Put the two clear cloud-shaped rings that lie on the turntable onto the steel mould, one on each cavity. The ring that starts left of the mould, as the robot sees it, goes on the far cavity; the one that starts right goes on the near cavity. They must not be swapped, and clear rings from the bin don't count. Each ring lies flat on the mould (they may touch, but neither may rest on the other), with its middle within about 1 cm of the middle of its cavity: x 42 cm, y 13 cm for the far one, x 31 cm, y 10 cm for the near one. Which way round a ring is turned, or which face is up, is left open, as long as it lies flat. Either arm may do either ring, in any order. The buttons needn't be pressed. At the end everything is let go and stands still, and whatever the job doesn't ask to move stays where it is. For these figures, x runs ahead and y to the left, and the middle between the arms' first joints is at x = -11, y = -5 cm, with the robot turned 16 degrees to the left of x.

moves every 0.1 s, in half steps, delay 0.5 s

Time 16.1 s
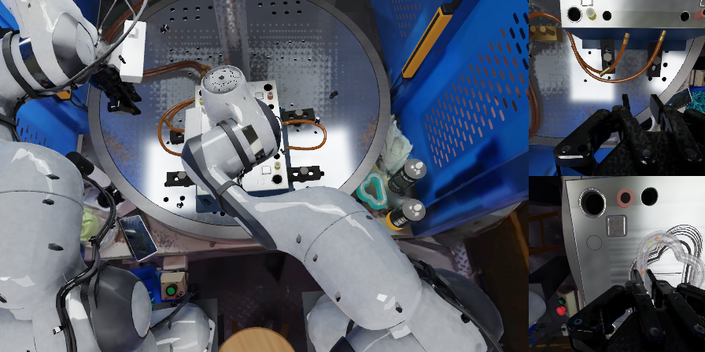C570 R482705337500600500495500600011e545615237 L422676361514599501509500400032e435615243

R501456499
R511422498
R521404500
R543412500
R557430500
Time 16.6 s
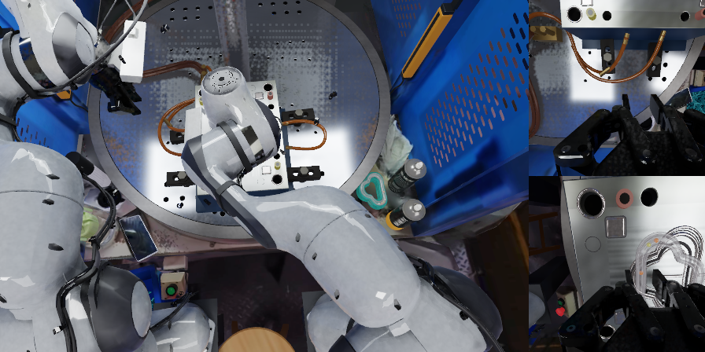C570 R482705337500600500495500600032e545615237 L422676361514599501509500400032e435615243

R552462502
R537476499
R516492497
R506496497
hold
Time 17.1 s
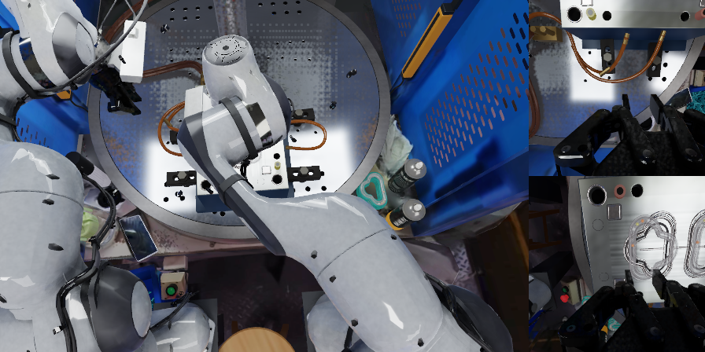C570 R490684338501600501495499600032e546615232 L422676361514599501509500400032e435615243

hold
hold
hold
hold
hold
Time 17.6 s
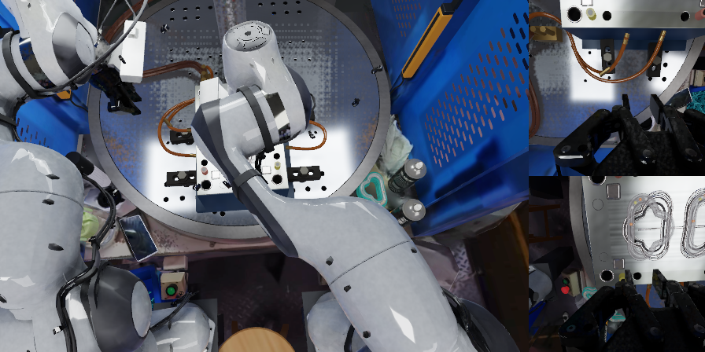C570 R495681338500600500495500600032e547615230 L422676361514599501509500400032e435615243

hold
hold
hold
hold
hold
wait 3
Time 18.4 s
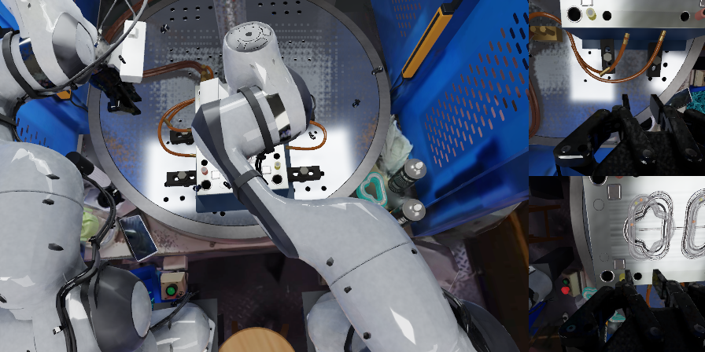C570 R495681338500600501495499600032e547615230 L422676361514599501509500400032e435615243

done
